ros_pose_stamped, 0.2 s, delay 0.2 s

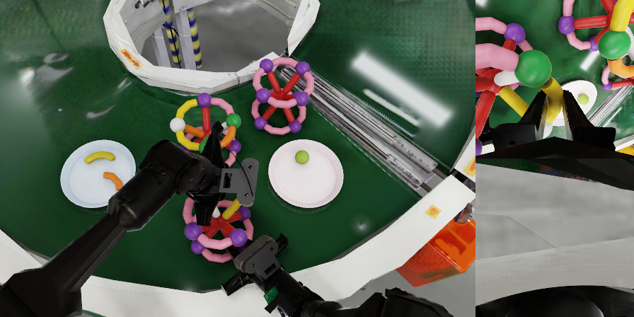R 247 -14 46, 71 58 -39, -59 80 9, 17. L 340 -8 146, 30 -30 -90, 91 -20 37, 17. Camera 52 -24 838, 44 -2 -90, -6 -100 -1
right_pose: {position: {x: 0.2466, y: -0.0136, z: 0.0457}, orientation: {x: -0.238, y: 0.800, z: 0.210, w: 0.509}}
right_gripper: {position: 0.0171}
left_pose: {position: {x: 0.3402, y: -0.0082, z: 0.1459}, orientation: {x: 0.773, y: 0.595, z: 0.029, w: 0.218}}
left_gripper: {position: 0.0172}

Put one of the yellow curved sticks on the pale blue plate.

right_pose: {position: {x: 0.2457, y: -0.0138, z: 0.0436}, orientation: {x: -0.241, y: 0.801, z: 0.210, w: 0.506}}
right_gripper: {position: 0.0000}
left_pose: {position: {x: 0.3386, y: -0.0041, z: 0.1799}, orientation: {x: 0.771, y: 0.596, z: 0.030, w: 0.223}}
left_gripper: {position: 0.0000}
